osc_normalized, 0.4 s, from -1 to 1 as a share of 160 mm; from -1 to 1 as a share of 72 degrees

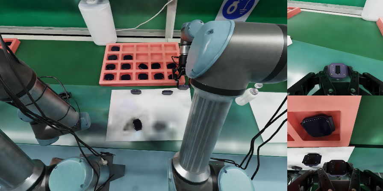R 455 -172 58, -76 0 -65, 2 -100 -2, 61. L 391 522 15, 61 18 -77, 28 -96 0, 61. Camera 40 18 745, 45 4 -89, 5 -100 -2

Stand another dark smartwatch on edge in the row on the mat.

[-0.068, 0.002, -0.081, 0.001, -0.004, -0.002, -0.14, 0.000, 0.000, 0.000, 0.000, 0.000, 0.000, -0.13]
